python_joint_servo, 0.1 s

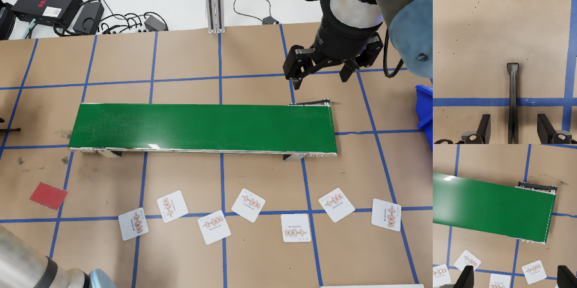R joints 96 -91 88 -91 -91 -2, 495 -202 360, 6 -1 -100, 12 -99 2, 87. L joints -49 -129 -85 -54 90 131, 614 736 26, 0 0 -100, -100 -1 0, 51. Camera 173 -22 811, 41 4 -91, -2 -100 -5
right.servo_j([1.667, -1.585, 1.533, -1.594, -1.595, -0.027])
right.gripper.move(0.087)
left.servo_j([-0.848, -2.256, -1.476, -0.945, 1.567, 2.283])
left.gripper.move(0.051)

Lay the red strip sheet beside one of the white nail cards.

left.servo_j([-0.847, -2.223, -1.463, -0.990, 1.567, 2.284])
left.gripper.move(0.079)
